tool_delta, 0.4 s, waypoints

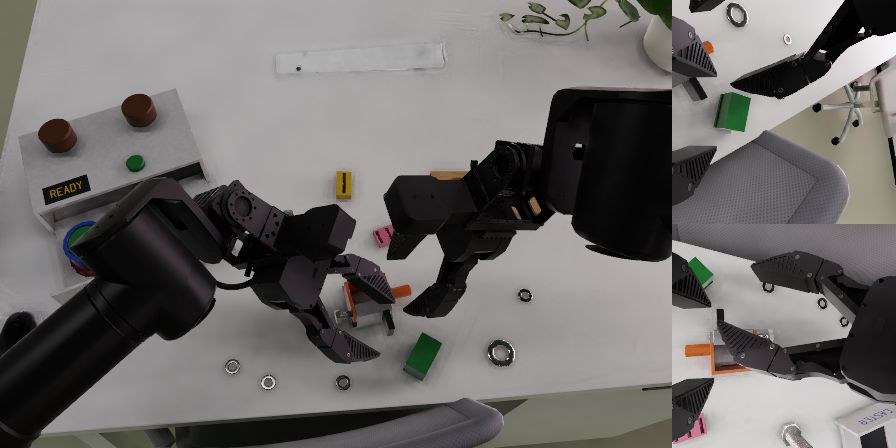R 88 672 274, -37 92 -10, -24 1 97, 67. L 50 682 220, 67 71 -21, -31 1 -95, 65. Camera 767, 0 88 47, 100 0 0

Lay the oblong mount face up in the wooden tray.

R445491438499499500501 L520495530481495518503
